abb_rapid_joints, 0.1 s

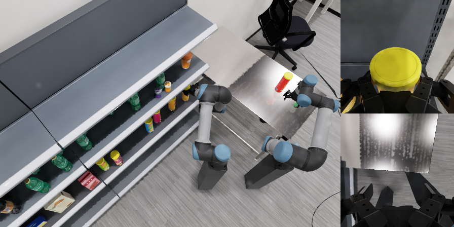R joints -204 -117 115 -88 -91 18, 326 -254 573, 1 -1 -100, -67 -74 0, 85. L joints -188 -26 102 -214 -48 -32, 712 455 185, 64 59 -49, 68 -73 0, 64. Camera -520 608 2080, 46 0 -89, -1 -100 0
T_ROB_R: MoveAbsJ [-204.3,-117.5,115.2,-88.3,-90.6,17.5], vmax, fine, tool0;
T_ROB_R: g_MoveTo 85.0;
T_ROB_L: MoveAbsJ [-187.8,-26.1,102.3,-214.3,-47.6,-31.5], vmax, fine, tool0;
T_ROB_L: g_MoveTo 63.9;

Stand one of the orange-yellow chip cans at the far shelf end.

T_ROB_L: MoveAbsJ [-187.8,-25.5,102.2,-214.4,-47.5,-31.6], vmax, fine, tool0;
T_ROB_L: g_MoveTo 24.0;
